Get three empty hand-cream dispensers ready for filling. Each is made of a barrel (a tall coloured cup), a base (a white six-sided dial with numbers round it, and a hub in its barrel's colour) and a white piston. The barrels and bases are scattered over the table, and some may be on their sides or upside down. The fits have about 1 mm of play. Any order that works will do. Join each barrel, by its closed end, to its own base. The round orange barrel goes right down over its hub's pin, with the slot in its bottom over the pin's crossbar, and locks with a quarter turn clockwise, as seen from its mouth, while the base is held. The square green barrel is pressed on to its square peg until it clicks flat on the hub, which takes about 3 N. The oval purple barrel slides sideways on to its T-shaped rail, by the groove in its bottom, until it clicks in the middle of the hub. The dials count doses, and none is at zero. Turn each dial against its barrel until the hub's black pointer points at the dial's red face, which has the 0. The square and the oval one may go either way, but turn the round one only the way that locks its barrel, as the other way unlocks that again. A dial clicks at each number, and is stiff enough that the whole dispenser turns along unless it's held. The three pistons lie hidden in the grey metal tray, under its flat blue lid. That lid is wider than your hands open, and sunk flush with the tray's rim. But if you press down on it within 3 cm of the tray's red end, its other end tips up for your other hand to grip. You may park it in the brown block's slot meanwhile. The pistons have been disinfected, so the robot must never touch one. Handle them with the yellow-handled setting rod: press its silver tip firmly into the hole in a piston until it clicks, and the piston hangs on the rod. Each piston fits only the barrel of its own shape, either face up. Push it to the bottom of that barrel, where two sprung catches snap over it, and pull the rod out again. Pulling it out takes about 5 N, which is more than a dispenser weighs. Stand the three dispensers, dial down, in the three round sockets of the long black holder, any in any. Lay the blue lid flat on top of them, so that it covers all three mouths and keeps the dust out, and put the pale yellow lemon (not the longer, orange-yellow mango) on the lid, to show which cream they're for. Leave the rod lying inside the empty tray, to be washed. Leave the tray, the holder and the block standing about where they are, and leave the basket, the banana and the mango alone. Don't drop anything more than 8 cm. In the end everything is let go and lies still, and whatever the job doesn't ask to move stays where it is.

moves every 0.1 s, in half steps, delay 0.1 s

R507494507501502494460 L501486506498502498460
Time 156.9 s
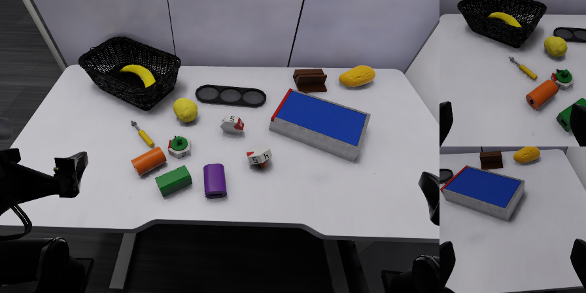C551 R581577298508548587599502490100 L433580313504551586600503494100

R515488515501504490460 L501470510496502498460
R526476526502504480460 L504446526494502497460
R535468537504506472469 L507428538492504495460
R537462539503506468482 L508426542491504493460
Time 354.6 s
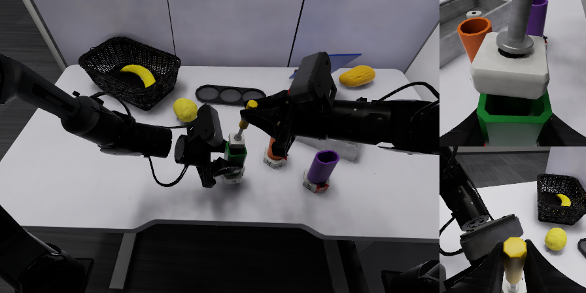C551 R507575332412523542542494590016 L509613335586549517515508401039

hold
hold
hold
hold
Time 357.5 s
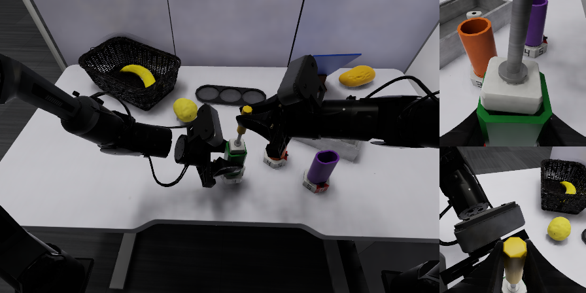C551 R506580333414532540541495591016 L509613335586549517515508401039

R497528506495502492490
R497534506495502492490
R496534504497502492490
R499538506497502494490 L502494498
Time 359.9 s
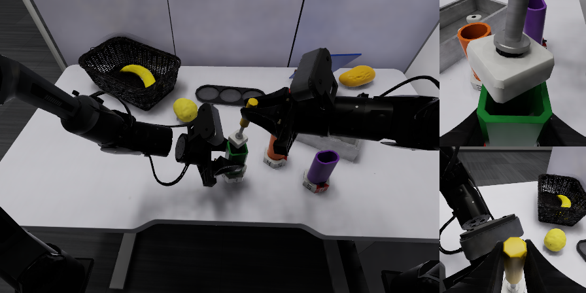C551 R508574332412524542541492591016 L509612335586548517514509401039

R504510498 L498506498
R504508500 L498504498
R502506500 L498504498
hold
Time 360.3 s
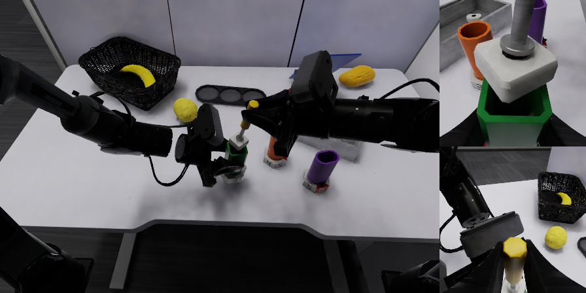C551 R508575332413525542542494591016 L509612334586548517514508401039

hold
hold
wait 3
L495500512500496500490
L490500527500490500490
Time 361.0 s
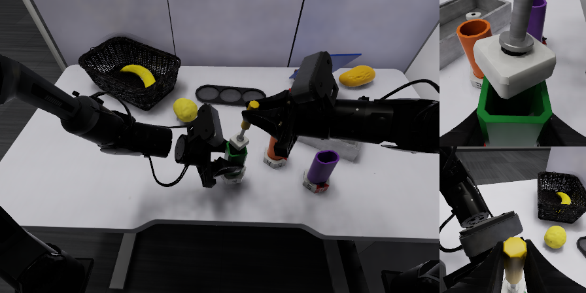C551 R508575332413525542542494591016 L509613335586549517515508401039

R500494498 L480498552498478500490
R500486498 L472498573498470502490
R500484498 L474496568498470502490
R498472504 L470492575498470500490
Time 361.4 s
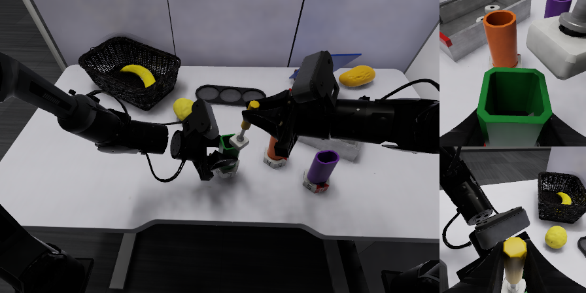C551 R508575331413525542542494591016 L505614341583550525525507403039

R497460514500502500490 L465490581498466500490
R497460516 L470488571500472498490
R493456537496510502490 L475490558500476498490
R489450557494516503490 L480488548500480498490
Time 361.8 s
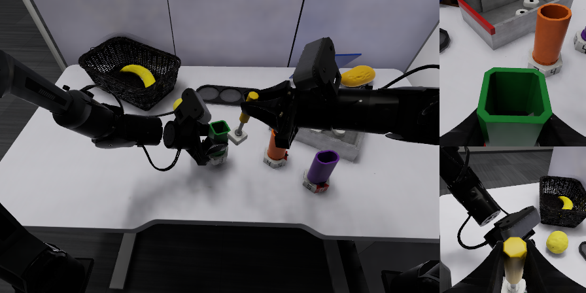C551 R507569332412524541542496591016 L499614352577552538542505409039

R490460553494516503490 L487490535500486498490
R485474563492518503490 L494488525502492500490
R478484572490520505490 L499488516
R474484576488520505490 L501488514
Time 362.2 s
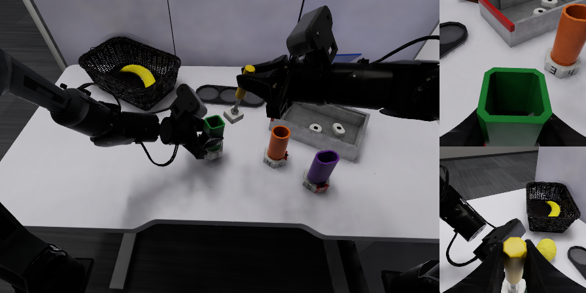C551 R506564341415523547549500587016 L497615355574553541546504411039

R473492579487522507490 L503486512
R472500575487522509490 L503486512
R479504554491516507490 L503488510
R485516537494510504490 L503492506
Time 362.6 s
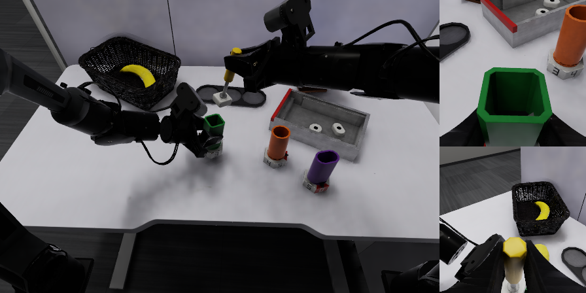C551 R501564353420524555558510581016 L497614356574552542547504412039

R486526525498506502490 L500494504
R486528519 L500496502
R489528511 L500496500
R490526503
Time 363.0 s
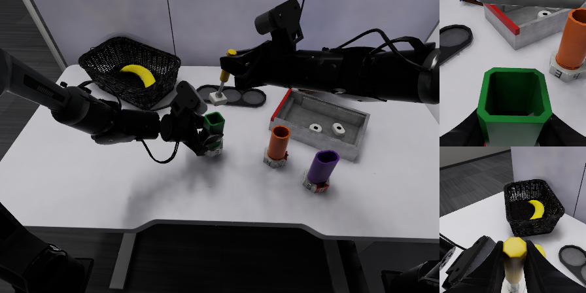C551 R500568357422523557561511579016 L497614357574552543547505412039

R492526499
R492522497500500498490
R492520497
R492520497
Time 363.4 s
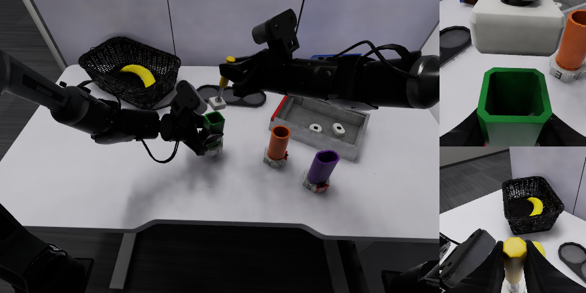C551 R500572357422524558561511578016 L497613357574552543547505412039

R494522499
R494518497
R492510497
R492504497
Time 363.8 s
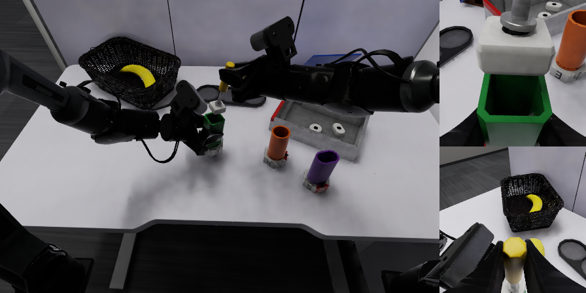C551 R500574358422524558562511578016 L497613357574552543547505412039

R492504497
R494502497
R494502497
R494502497
R496500498
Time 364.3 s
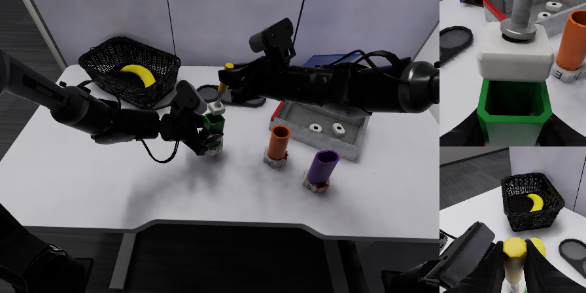C551 R499575357422524558561511578016 L497613357574552543547505412039

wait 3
R498500500
R496504500500502502490
R494510501
R494514503500504502490
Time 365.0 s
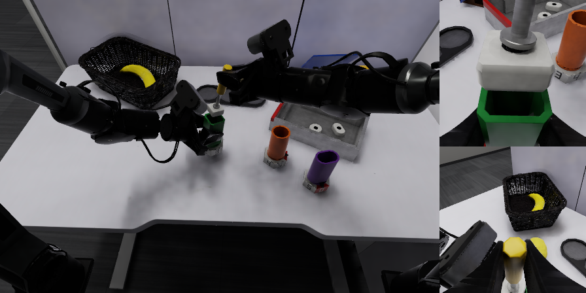C551 R498575357422524558561511578016 L497613357574552543547505412039

R496512500
R502514500
R504514498
R510516497
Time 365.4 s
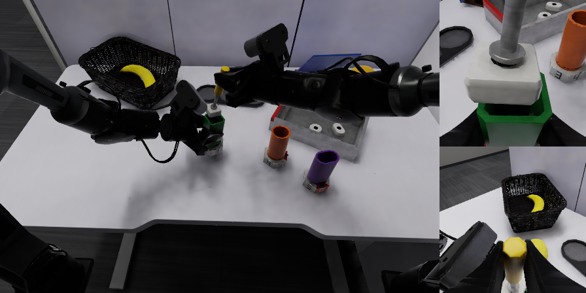C551 R498576357422523559562511578016 L497613357574552543547505412039

R514516499498502500490
R514516499
R514514499
R514514501
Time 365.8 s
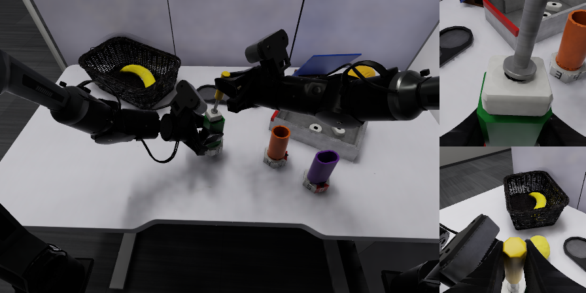C551 R498578356422523558561511578016 L497613357574552543547505412039

R514514503498504496490
R506512505495504492490
R501512506495502490490
R497514506495502486490
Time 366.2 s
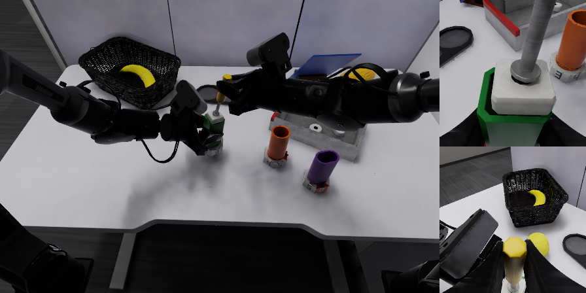C551 R499579356422524558562511578016 L497613357574552543547505412039

R493514507495502484490
R491516507495502484490
R491520509493502487490
R495518506495502488490
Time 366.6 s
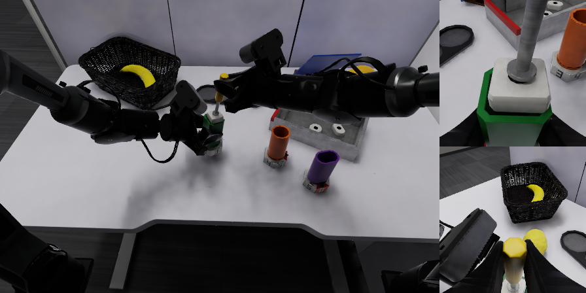C551 R497580357424530558562509578016 L497613357574552543548505412039

R497520506495502488490
R494520504495502488490
R494516504495502490490
R496516504497502494490
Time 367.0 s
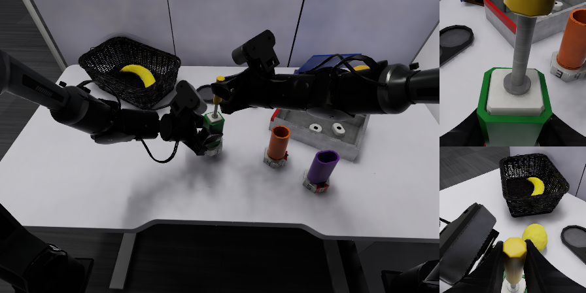C551 R496582358425534557563508577016 L497613357574552543548505412039

R498518504
R498516504
R500516502
R500516500
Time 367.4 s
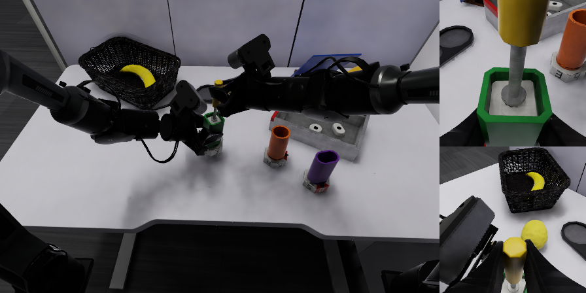C551 R495585358426536557563507577016 L497613357574552543547505412039

R500516500
R500518500
R500520500
R502518500
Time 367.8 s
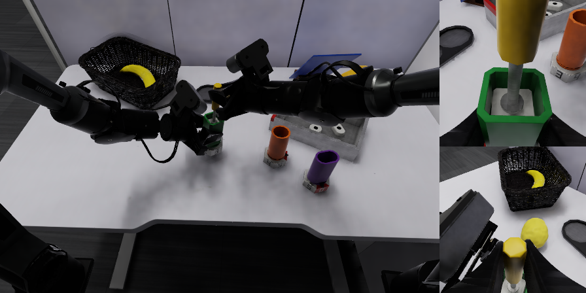C551 R494587358426536557563507577016 L497613357574552543548505412039

R502518500
R502520500
R502522500
R502524500 L504498498
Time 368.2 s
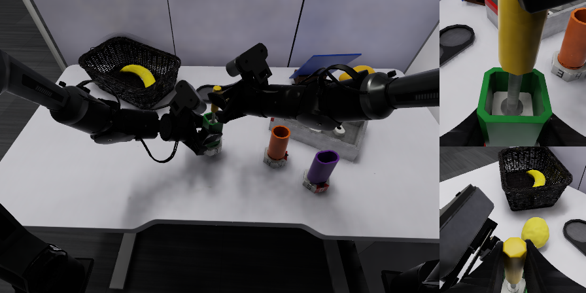C551 R494589358426535557563507577016 L497613357573552543548505412039

R502528500 L504498498
R502526500 L504498498
R502526498 L504498498
R502522498
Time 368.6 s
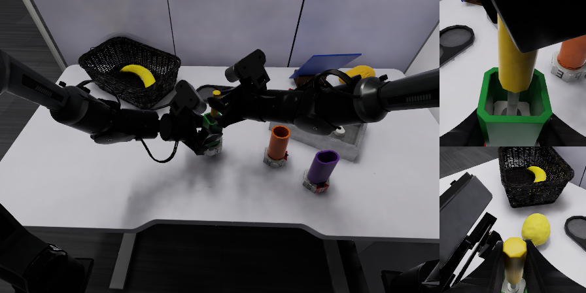C551 R494592358426536557563507577016 L497613357574552543548505412039

R502518500
R502524500
R502528500
R502528498 L504496500
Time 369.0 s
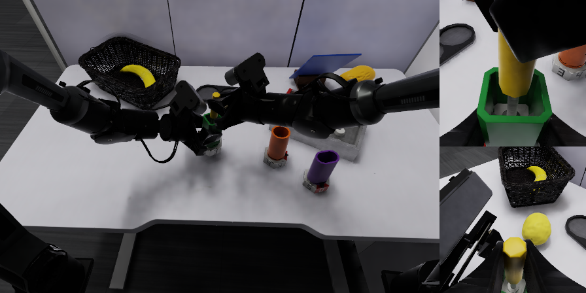C551 R493593358426534557563508577016 L496614357573553543548506413039

R502530498 L506494497
R504532498497502494490 L506494497
R504532498497500494490 L508494497
R500500500500500500490 L508492497
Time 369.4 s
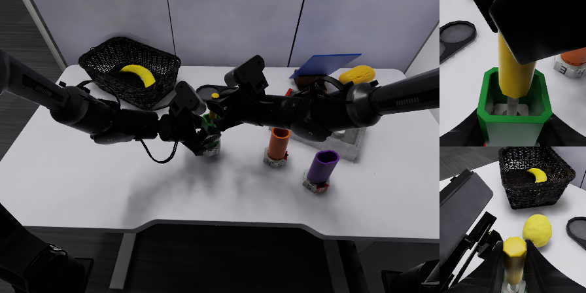C551 R493593358425533558563508577016 L496614357572554544548506413039

R500500500 L508492497
L508492497
R502504500 L506492497
R506492499 L506494499
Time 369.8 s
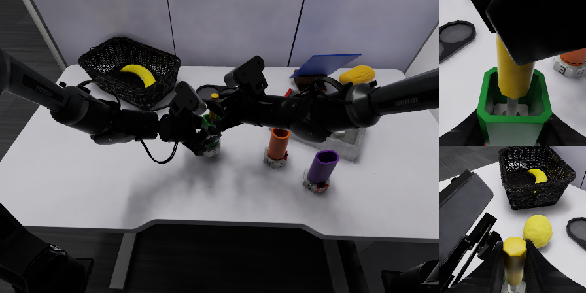C551 R493593358425533558563508577016 L496614357573553543548505413039

R508480501498502496490 L504494500
R514460499496502494490 L502496500
R518440500496502494490
R522424500500502504490 L492506505
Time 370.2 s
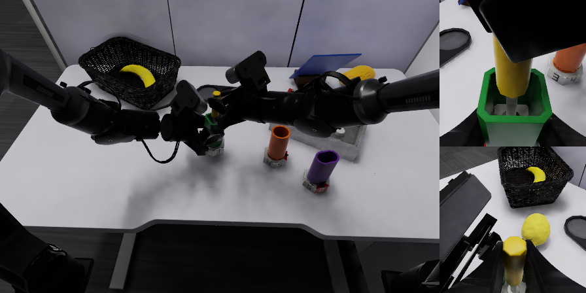C551 R494591358426536557563508577016 L498612356576550542547504412039

R522412498505502514490 L485514509499496506490
R518414498508502519490 L479526512497494510490
R516416497508502523490 L475536510495492512490
R510440497508500517490 L478534506495494512490
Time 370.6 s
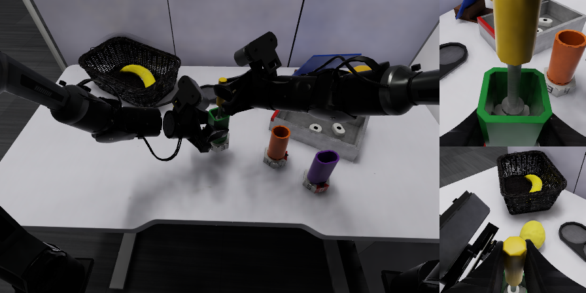C551 R497579357424531558563510577016 L499611357576549542546505411039

R510472501505502508490 L488516501496498504490
R508490503 L496502500
R508494503
R508494501 L504498498
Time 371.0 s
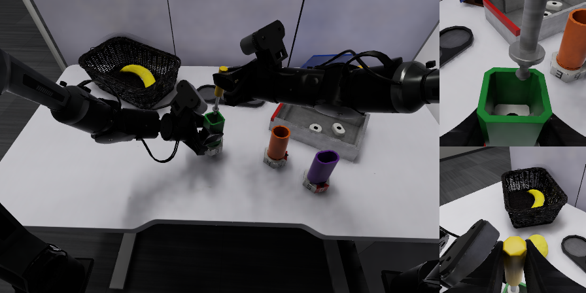C551 R497576357423527558562511577016 L497613357574552543547505412039

R508494501 L504496498
R508496501 L504496498
R506500501 L502496498
R504502502
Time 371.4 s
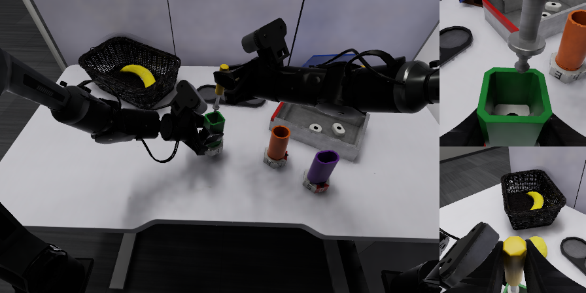C551 R497575357423526559563511577016 L497613357574552542547505412039

R502502502
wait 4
R517502507500502498490
R531500511504502498490
R554500517506506496490 L499494510504498502490
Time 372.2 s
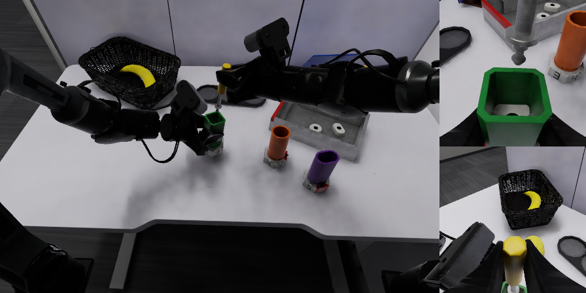C551 R500575358425527560564510576016 L498613357575552542547504412039

R568498516509506493490 L498488518506496501490
R563496515510504495490 L498486522508496501490
R567496510512502495490 L495472541514490503490
R571498506512502495490 L493458559520488502490
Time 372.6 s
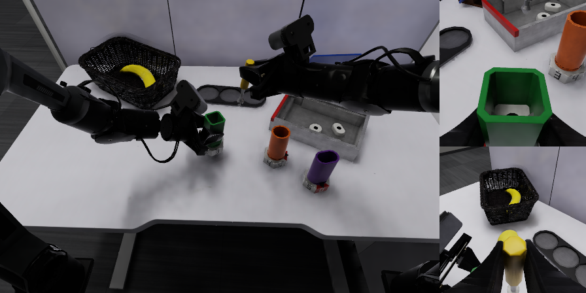C551 R511575362429527565569504573016 L497613357574551543547505412039

R573498504509502493490 L490450569522484502490
R572502498509504491490 L488440573524484502490
R572504494509504491490 L484434576526482504490
R572506492507504491490 L483428578526480504490
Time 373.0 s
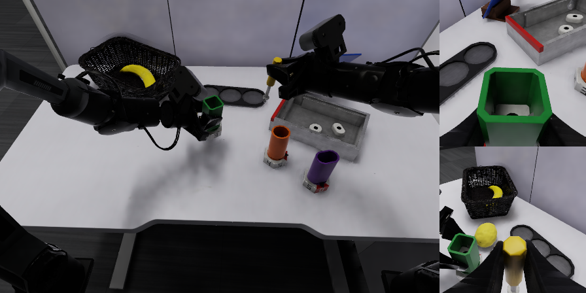C551 R527576363434527570573497569016 L496606368570547554554516417039

R550502494505500494490 L487444559520484502490
R547504488505500494490 L485440558518484502490
R553508481505500494490 L483434560520484502490
R564512478505502492490 L480422566522482502490
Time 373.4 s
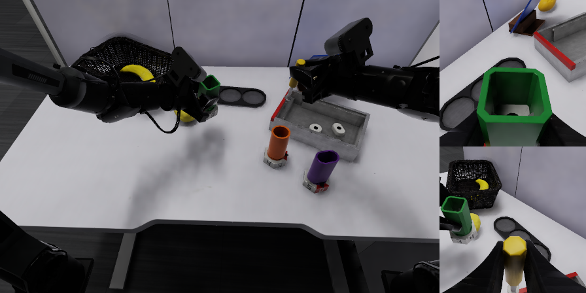C551 R538577362438527574575492566016 L494598377564542564560525424039

R547510482503500494490 L484436552518486500490
R542514476501500492490 L482434550516484501490
R548522472499500492490 L479430554516482503490
R557528467497502492490 L473420563518478502490
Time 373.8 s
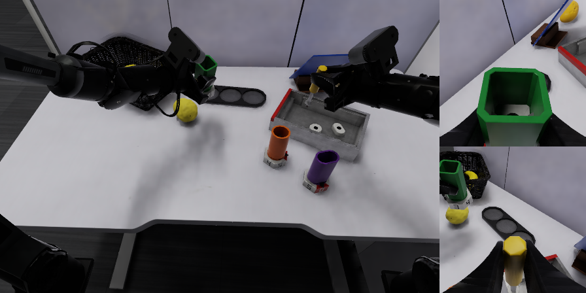C551 R548579359442529576576487563016 L491590385559537572565531431039

R536520475497500494490 L480434546516484501490
R530532473494498497490 L476444552512482501490
R533546469488500497490 L473450563508478503490
R537556465484500497490 L470450571506476505490
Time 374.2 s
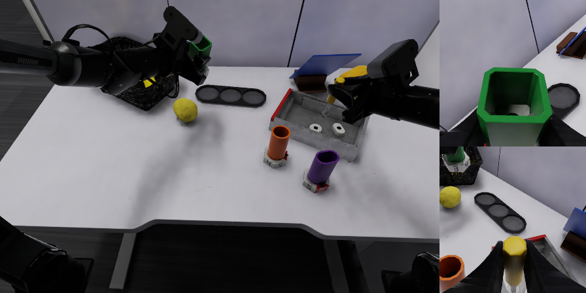C551 R555583356445533577578487562016 L488582392552533579570536438039

R533564459480500500490 L469472579497474508490
R528568457478500504490 L469494585489472509490
R523564460478500506490 L472506577485474509490
R515554465481498508490 L490522571474482506490
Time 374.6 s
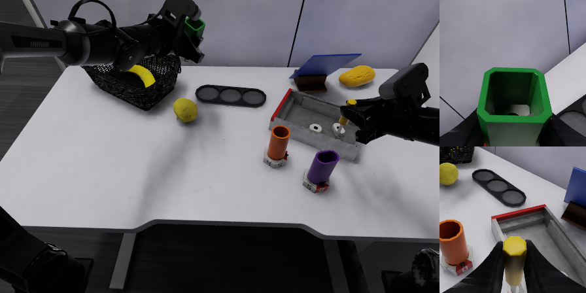C551 R562593350448541575580492560016 L484579405539536585577538448039

R507544467483496508490 L508532570466488505490
R500528478488496505490 L537532555462500499490
R495516486494496504490 L561534535461514495490
R493508493496496504490 L581520513465526487490
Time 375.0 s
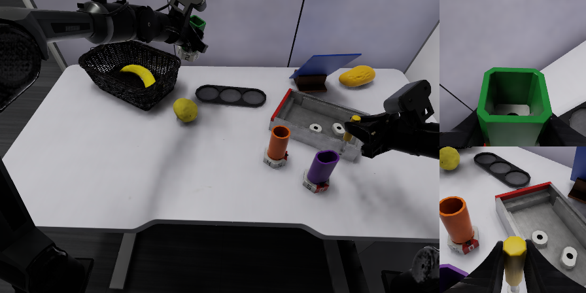C551 R565599346447546572580498560016 L486586417533554577579528446039

R494506495496496504490 L592508500471534484490
R494506497496496504490 L570498494483528487490
R494506497 L569496490487530487490
R494504497 L577500487487532485490
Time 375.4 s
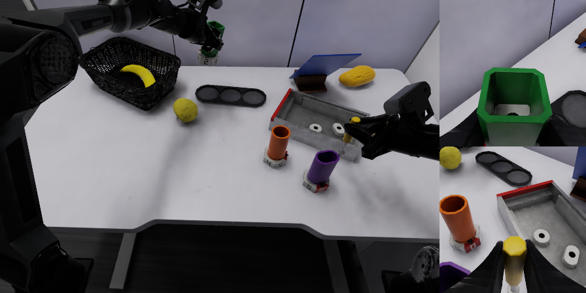C551 R565599345446546571580499561016 L497589417546561564573515433039

R496502498 L565496486491528487490
L565510482489528487490
L569522482489532485490
L561520483489530487490
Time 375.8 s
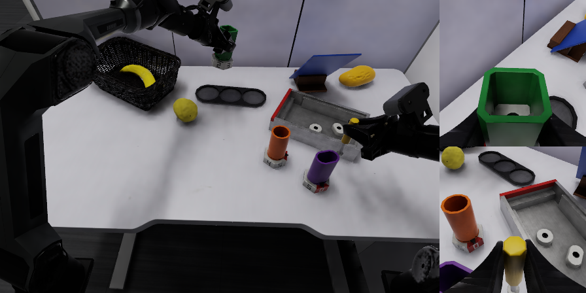C551 R564599345445546570579500561016 L507592416559561553564506423039

L562532479489530485490
L564538476488532483490
L560532477490530483490
L554532475490530483490
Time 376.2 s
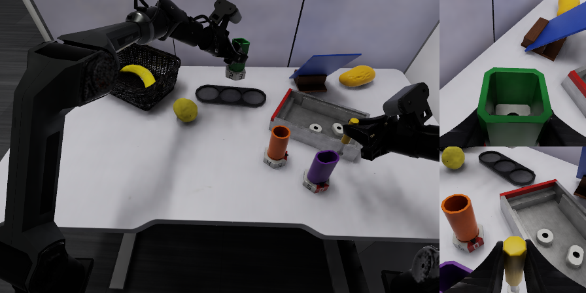C551 R564599345445546570579500561016 L517602414571560538551495414039

L548524474492528483490
L544516474494526482490
L536506477497522486490
L530500479499518488490
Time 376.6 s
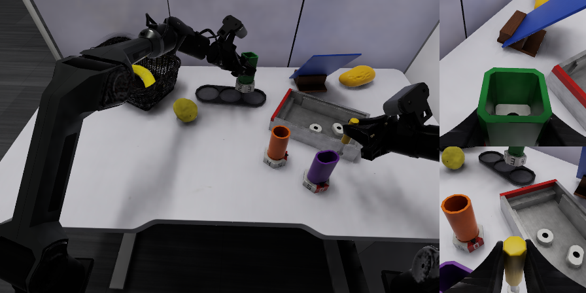C551 R564599345445546570579500561016 L523610412578556528541488410039

L524496480499516488490
L522494480499514488490
L521494482499514488490
L521492482499514490490
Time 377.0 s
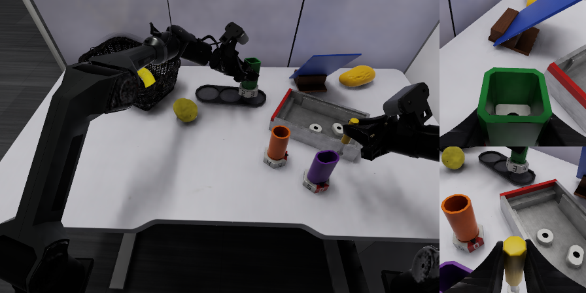C551 R564599345445546570579500561016 L525613411580554525538486409039

L517486485501512492490
L515488485501510492490
L513488485501510492490
L511488485499508492490
